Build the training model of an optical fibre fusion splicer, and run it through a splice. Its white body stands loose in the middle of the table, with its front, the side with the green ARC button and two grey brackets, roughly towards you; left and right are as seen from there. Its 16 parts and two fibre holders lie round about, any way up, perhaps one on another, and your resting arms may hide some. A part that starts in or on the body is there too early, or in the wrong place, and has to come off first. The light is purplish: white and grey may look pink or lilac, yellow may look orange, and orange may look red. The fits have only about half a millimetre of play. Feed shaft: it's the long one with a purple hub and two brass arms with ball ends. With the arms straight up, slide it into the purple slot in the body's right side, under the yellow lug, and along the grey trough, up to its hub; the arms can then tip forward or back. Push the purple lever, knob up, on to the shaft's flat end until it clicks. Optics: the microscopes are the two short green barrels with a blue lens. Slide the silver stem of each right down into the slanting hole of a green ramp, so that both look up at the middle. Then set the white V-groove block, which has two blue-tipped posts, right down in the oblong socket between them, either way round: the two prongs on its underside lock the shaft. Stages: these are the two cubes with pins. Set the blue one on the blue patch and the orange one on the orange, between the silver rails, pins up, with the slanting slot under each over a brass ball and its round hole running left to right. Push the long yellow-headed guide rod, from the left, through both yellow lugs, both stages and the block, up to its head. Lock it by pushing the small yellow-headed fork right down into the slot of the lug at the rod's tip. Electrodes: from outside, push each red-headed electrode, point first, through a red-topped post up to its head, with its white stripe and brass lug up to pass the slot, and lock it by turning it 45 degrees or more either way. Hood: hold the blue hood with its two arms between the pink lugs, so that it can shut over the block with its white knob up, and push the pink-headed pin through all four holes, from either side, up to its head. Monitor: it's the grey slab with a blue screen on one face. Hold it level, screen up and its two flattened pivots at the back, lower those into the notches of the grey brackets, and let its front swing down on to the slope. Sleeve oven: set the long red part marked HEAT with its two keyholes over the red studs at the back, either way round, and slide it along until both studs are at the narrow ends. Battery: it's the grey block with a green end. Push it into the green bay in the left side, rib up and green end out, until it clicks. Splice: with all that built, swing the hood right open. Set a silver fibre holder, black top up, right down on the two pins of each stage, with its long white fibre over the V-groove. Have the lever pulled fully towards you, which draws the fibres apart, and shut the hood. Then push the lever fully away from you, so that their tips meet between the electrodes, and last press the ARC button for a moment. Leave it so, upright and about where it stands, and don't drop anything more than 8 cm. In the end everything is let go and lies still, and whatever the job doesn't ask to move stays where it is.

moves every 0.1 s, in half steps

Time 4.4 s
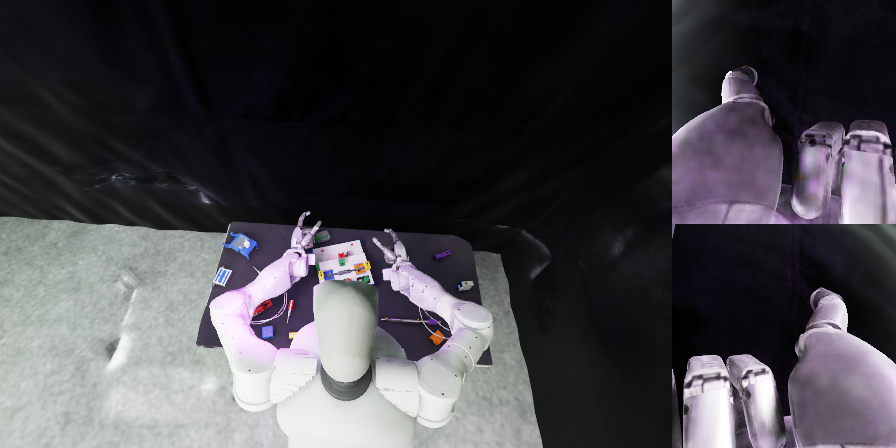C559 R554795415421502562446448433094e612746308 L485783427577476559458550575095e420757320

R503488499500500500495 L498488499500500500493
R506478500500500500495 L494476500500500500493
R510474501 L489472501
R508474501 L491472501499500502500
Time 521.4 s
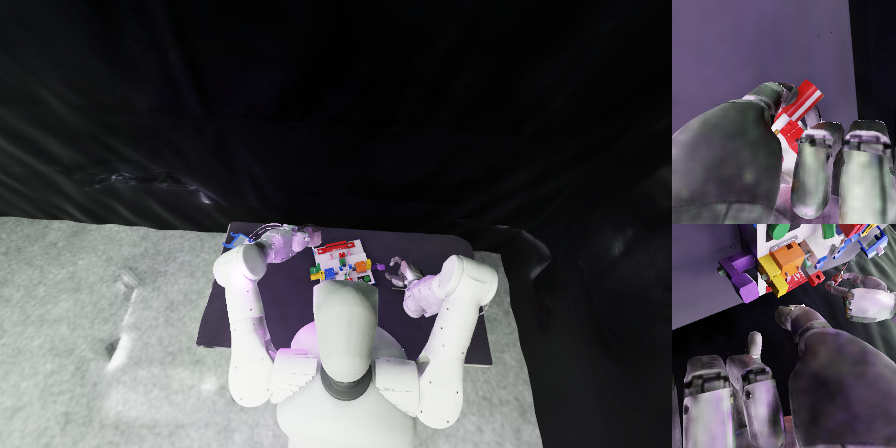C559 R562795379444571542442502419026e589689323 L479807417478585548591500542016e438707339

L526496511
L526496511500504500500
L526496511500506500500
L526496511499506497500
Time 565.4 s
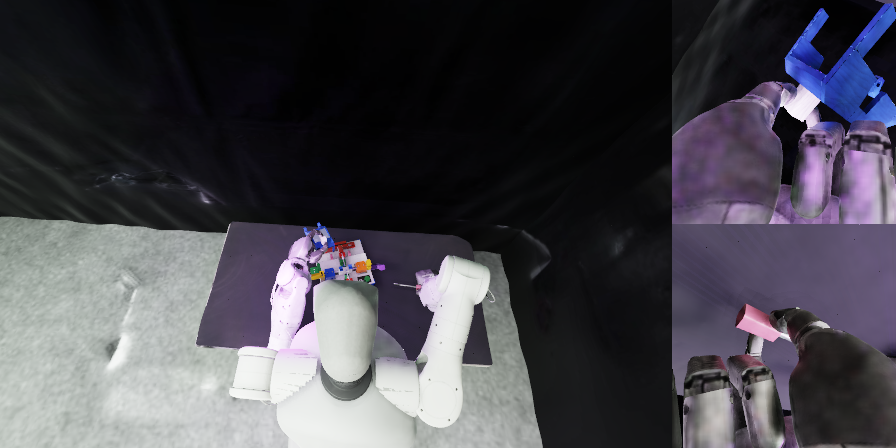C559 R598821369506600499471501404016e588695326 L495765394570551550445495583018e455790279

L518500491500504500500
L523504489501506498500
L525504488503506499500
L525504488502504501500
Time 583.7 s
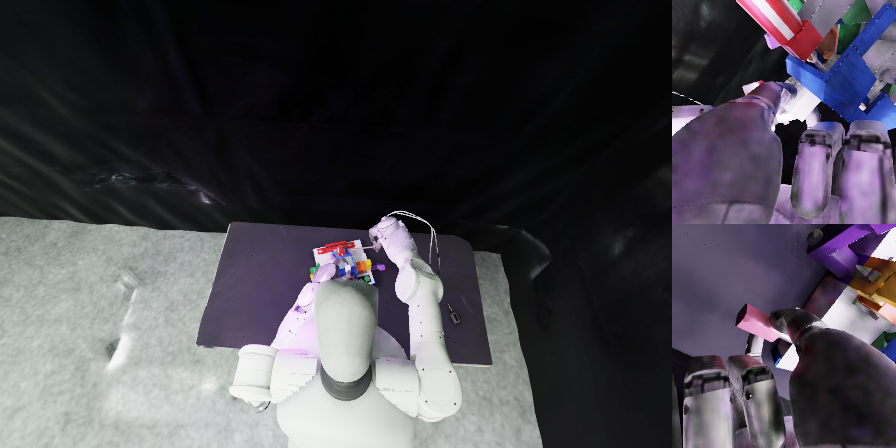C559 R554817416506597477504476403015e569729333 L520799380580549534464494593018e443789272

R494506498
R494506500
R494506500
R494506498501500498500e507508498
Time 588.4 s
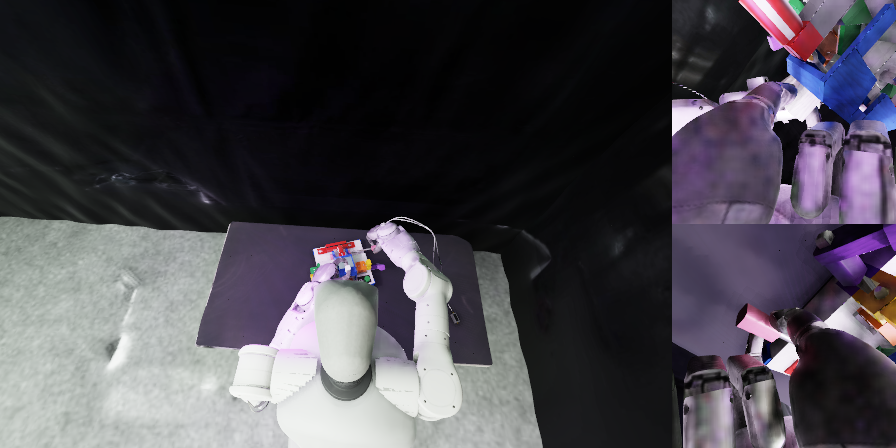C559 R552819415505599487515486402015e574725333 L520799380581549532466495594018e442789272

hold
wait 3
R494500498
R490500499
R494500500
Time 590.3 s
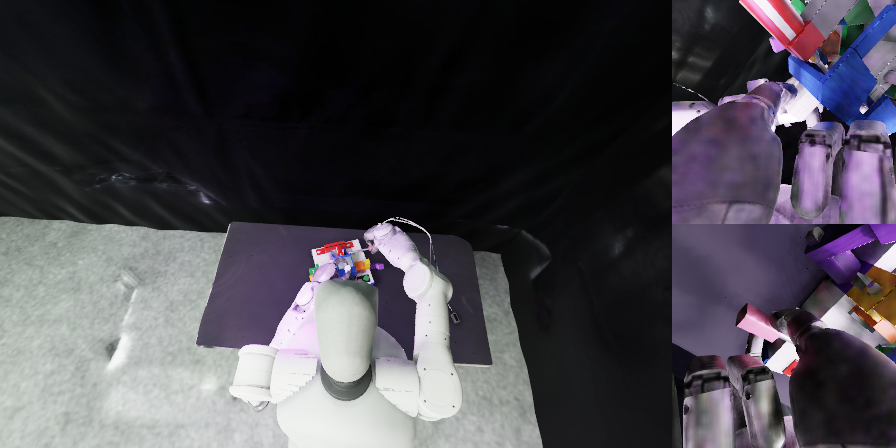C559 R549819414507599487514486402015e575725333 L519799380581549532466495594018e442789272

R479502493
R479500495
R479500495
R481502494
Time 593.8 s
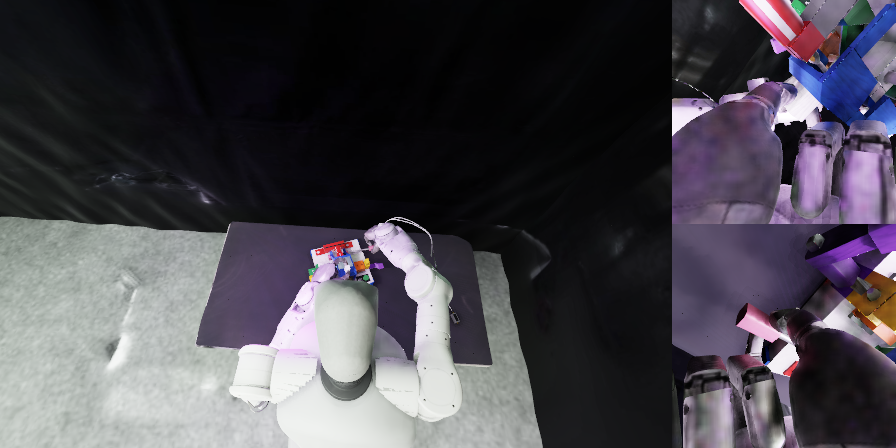C559 R549819415505599486516486402015e576727332 L519799380581549532466495594018e442789272

R498500506500494500500
R497500508500494500500
R496502505502492501500
hold
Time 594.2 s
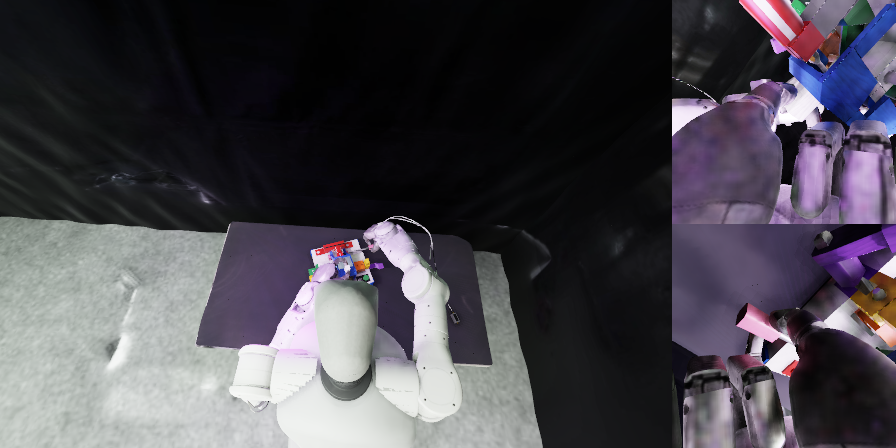C559 R549820416505599487521486403015e574729332 L519799380581549532466495594018e442789272

hold
hold
hold
R499498502
R499496504
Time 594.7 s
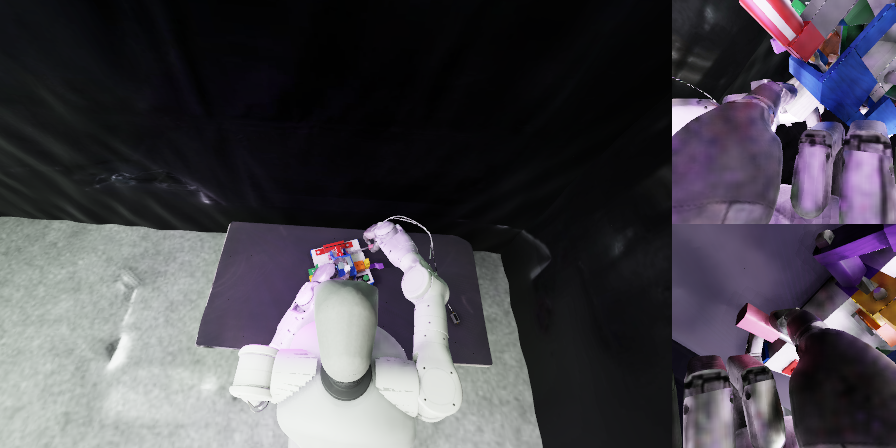C559 R548819416505599488521487403015e574729333 L519799380581549532466495594018e442789272

R499498502
hold
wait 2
R496502499
R491500497
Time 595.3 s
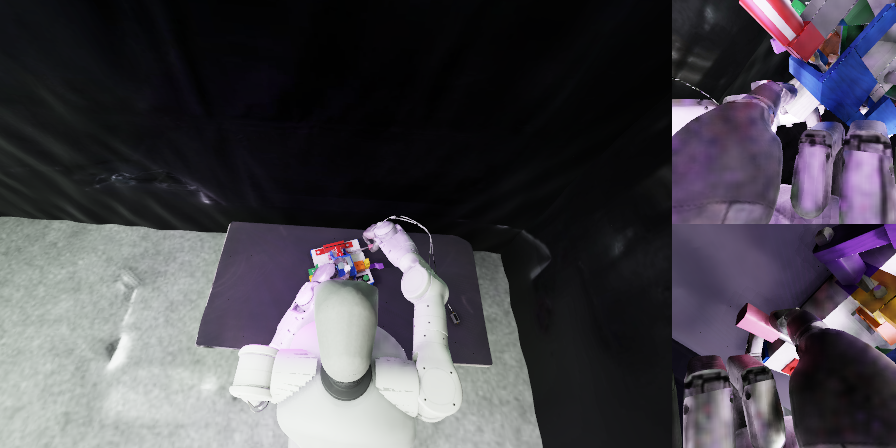C559 R548819416506599487521486403015e573729333 L519799380581549532466495594018e442789272

R494500498
R496498501
R492500499
R492500497
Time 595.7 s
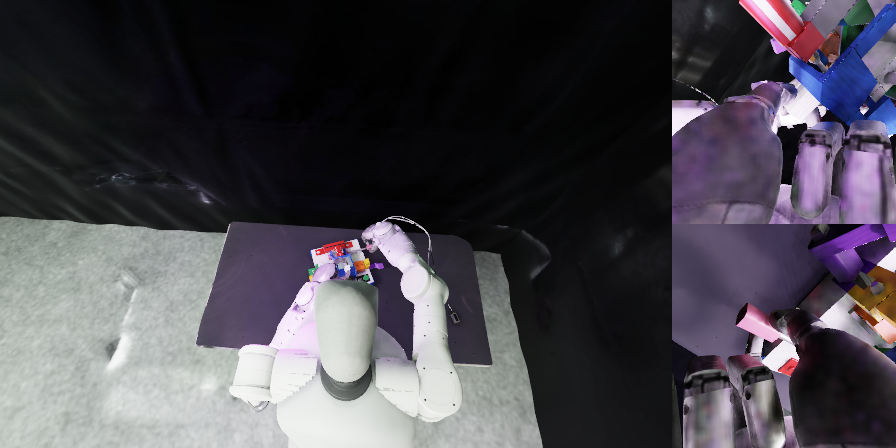C559 R546819415506599487521486403015e573729333 L519799380581549532466495594018e442789272

R492498497
R492498499
R494500500
R494500500
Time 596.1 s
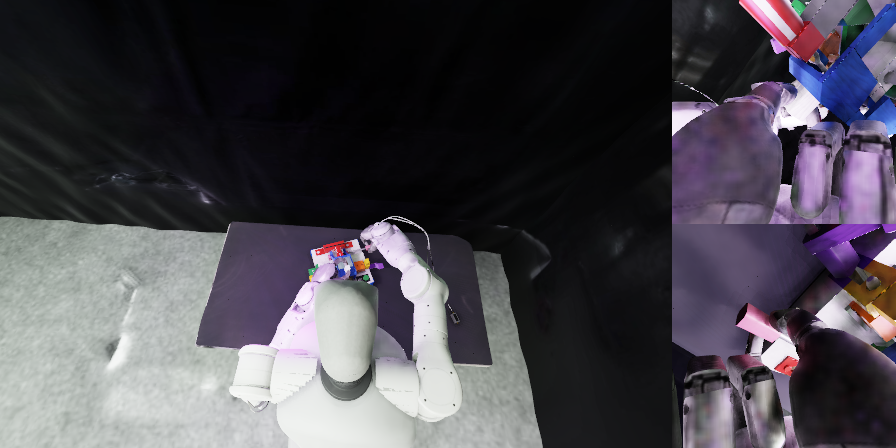C559 R545819415506599487521486403015e573728333 L519799380581549532466495594018e442789272

R494500500
R492500497
R492498497
R492498499
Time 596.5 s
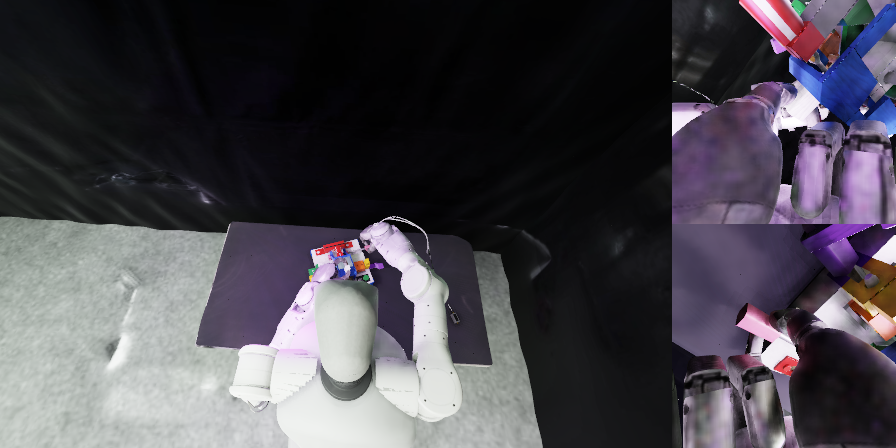C559 R545819415507599488521486403015e573728333 L519799380581549532466495594018e442789272

R490500499e505510498
R488500498e505510498
R486500497
R484500497
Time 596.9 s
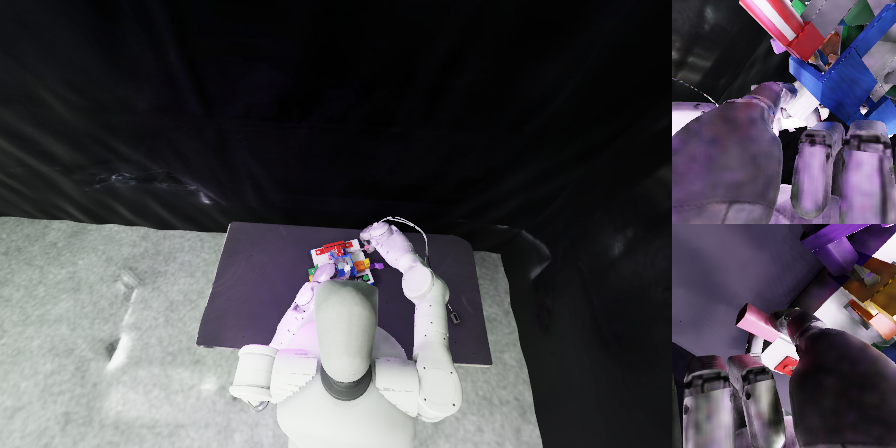C559 R545819415507599488520486403015e574729333 L519799380581549532466495594017e442789272

R486500497
R486500497
R486500497
R486500497
R486500497
R486500497
R487500495
R487500495
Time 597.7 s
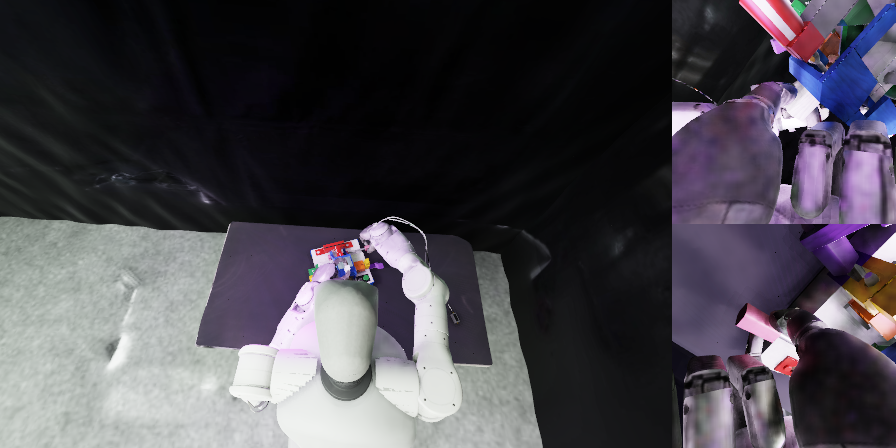C559 R545819415508599488520487403015e574729333 L519799380581549532466495594017e442789272

R486500497
R486500497
R486500497
R486500497
R487500495
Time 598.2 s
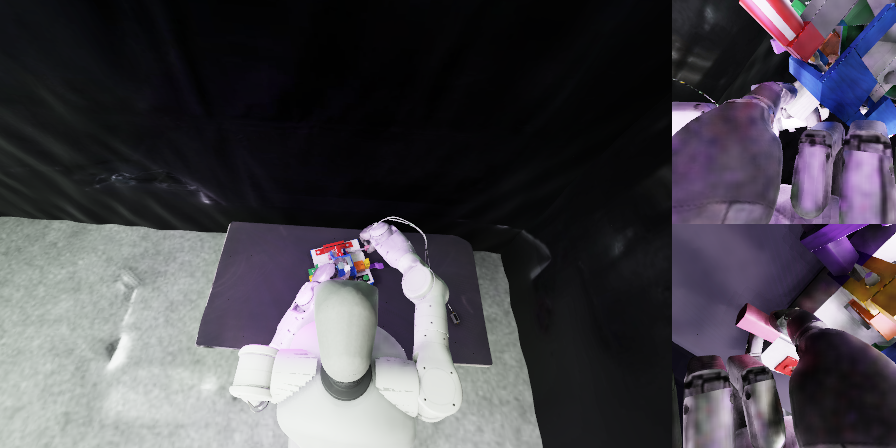C559 R545819415508599488520487403015e574729333 L519799380581549532466495594017e442789272

R487498495
R488498498 L500498500
R486500497
R486500497
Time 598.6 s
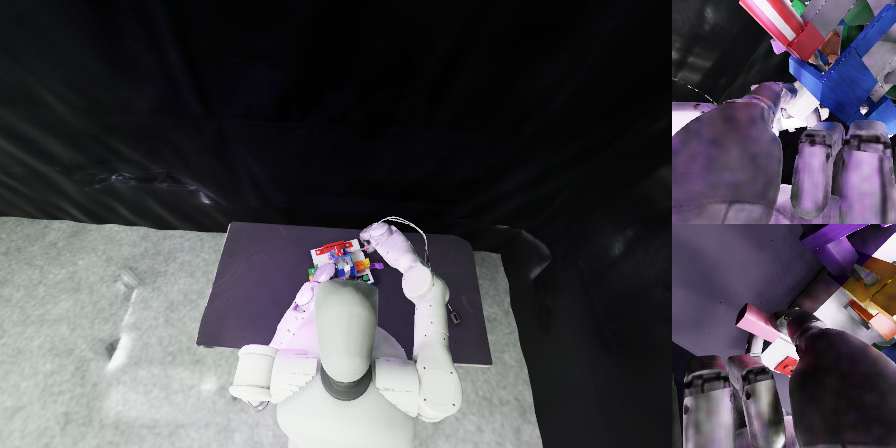C559 R545819415508599488520487403015e574729333 L519799380581549532466495594017e442789272

R488500498
R487500495
R487500495
R488500498
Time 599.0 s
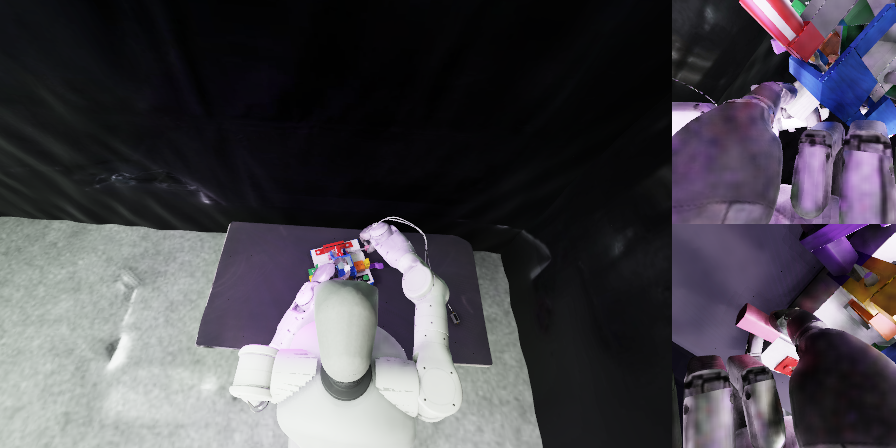C559 R545819415508599488520487403015e574729333 L519799380581549532466495594017e442789272

R488500498
R486500497
R486498497
R489498496
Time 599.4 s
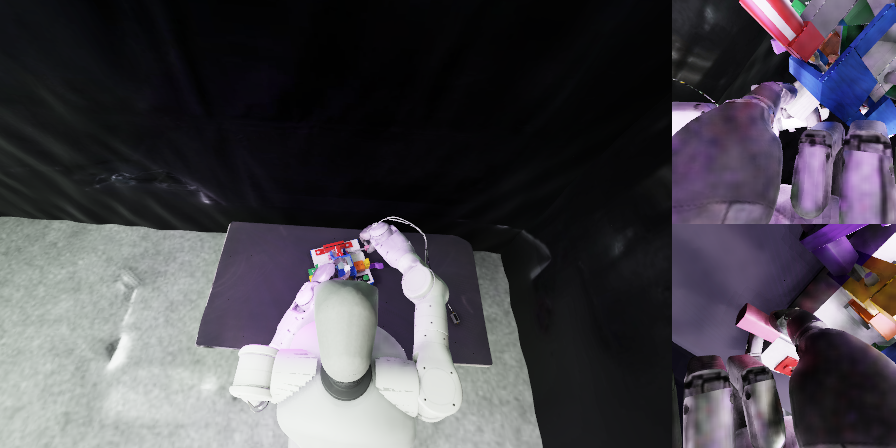C559 R544819415508599488520487403015e574729333 L519799380581549532466495594017e442789272

R489500496
R488500498
R486500497
R486500497
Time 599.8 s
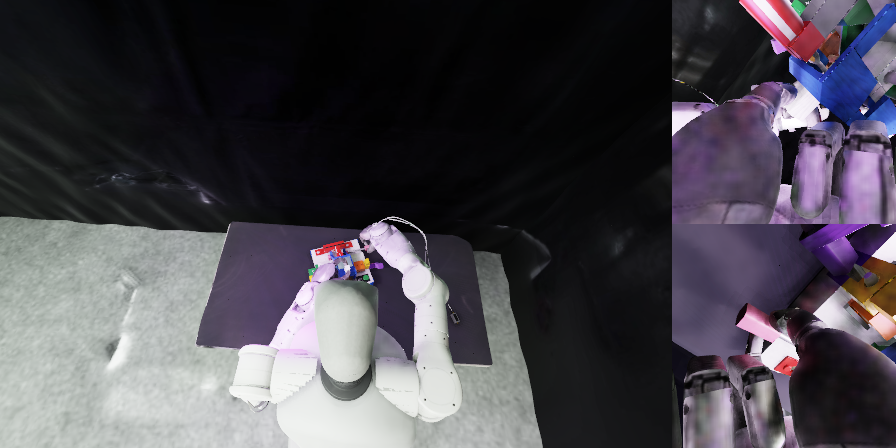C559 R544819415507599488520487403015e574729333 L519799380581549532466495594017e442789272

R488500498 L501500503
R489500496 L501502503
R489500496
R489500496
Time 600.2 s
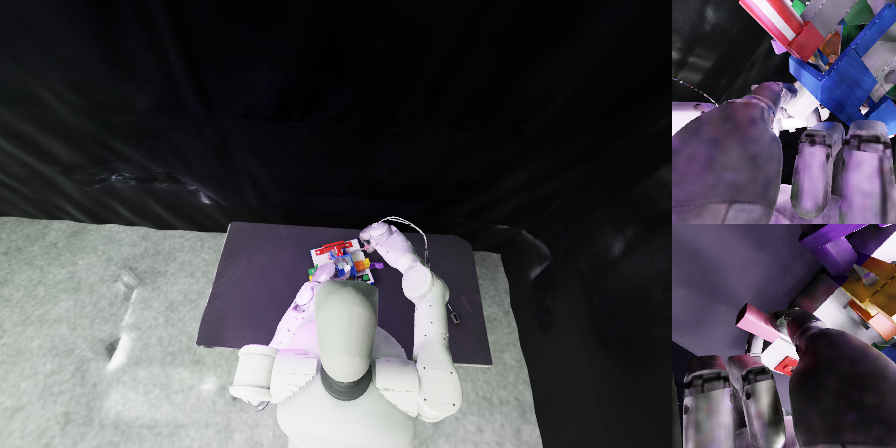C559 R544819415507599488520487403015e574729333 L519799380581549532466495594017e442789273

R487500495
R488500498
R488500498
R487500495
R489500496
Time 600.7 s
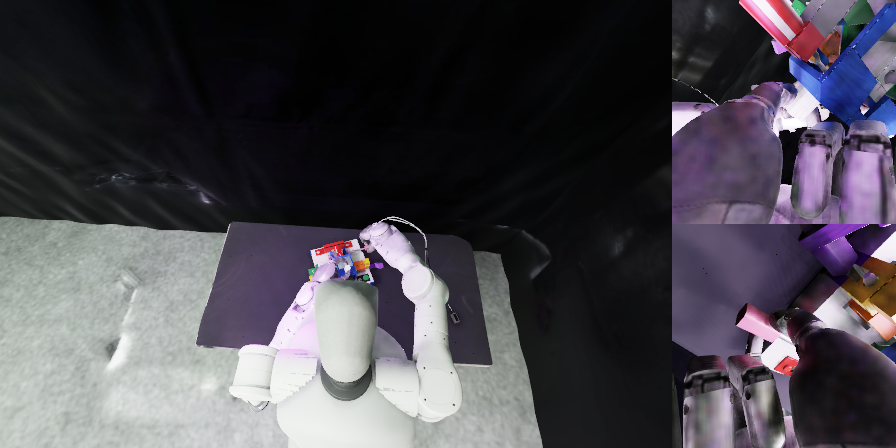C559 R544819415507599488520487403015e574729333 L519799380581549532466495594017e442789273

R489500496
R487500495
R489500496
R489500496
R486500497
R488500498
R489500496 L500502500
R487500495 L501502498
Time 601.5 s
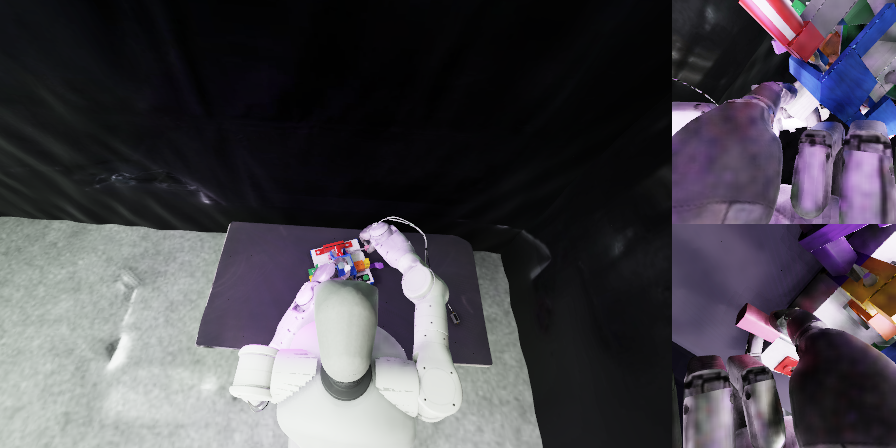C559 R544819415507599488520487403015e574729333 L519799380581549532466495594017e442789273

R489500496
R489500496
R488500498
R488500498
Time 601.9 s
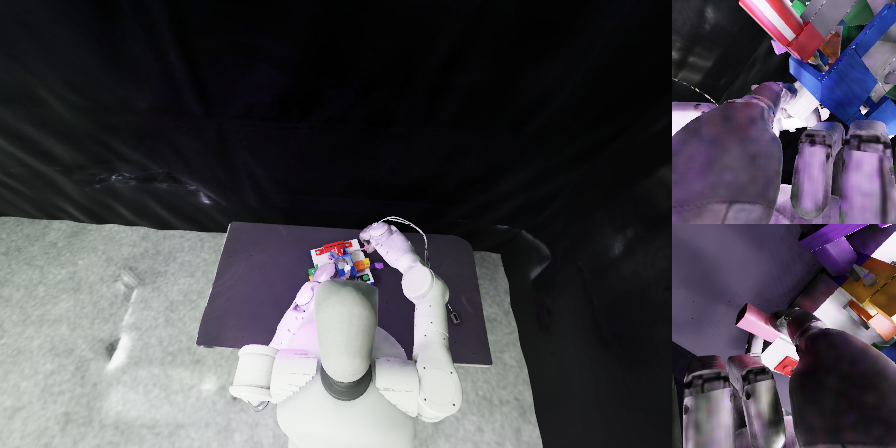C559 R544819415507599488520487403015e574729333 L519799380581549532466495594017e442789273

R489500496
R489500496
R489500496
R489500496
R488500498
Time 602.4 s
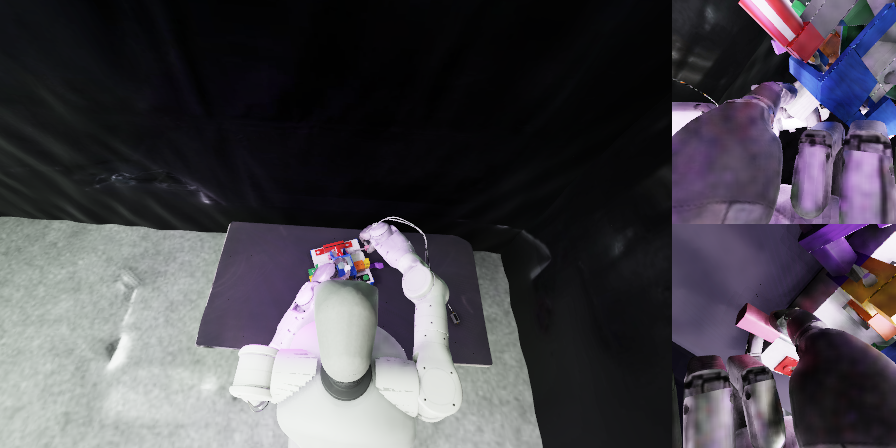C559 R544819415507599488520487403015e574729333 L519799380581549532466495594017e442789273

R488500498
R489500496
R489498496
R489498496
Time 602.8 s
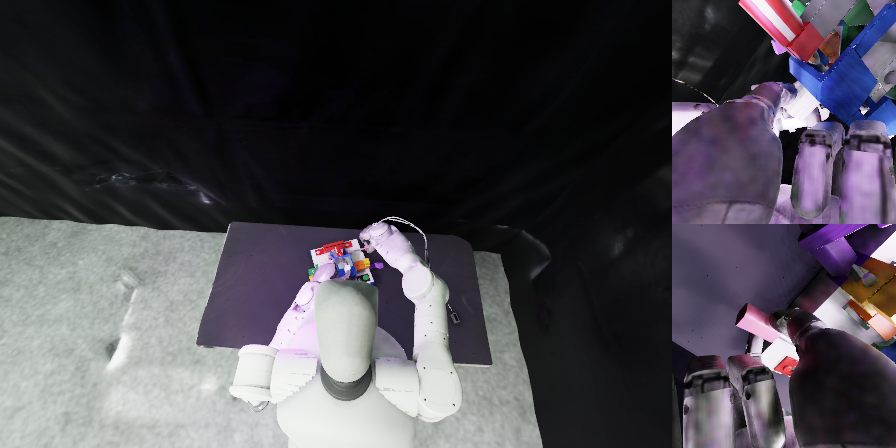C559 R544819415507599488520487403015e574729333 L519799380581549532466495594017e442789273

R489500496
R488500498
R488500498 L501498498
R489500496
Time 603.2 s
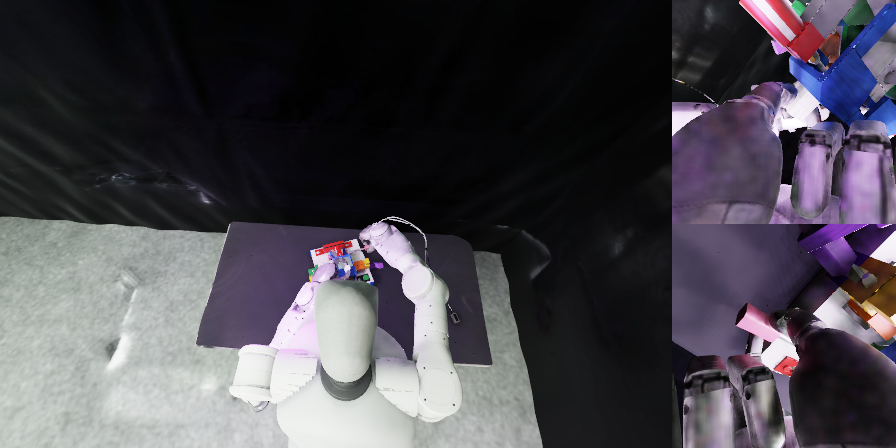C559 R544819415507599488520487403015e574729333 L519799380581549532466495594017e442789272

R489500496
R488500498
R488500498
R489500496
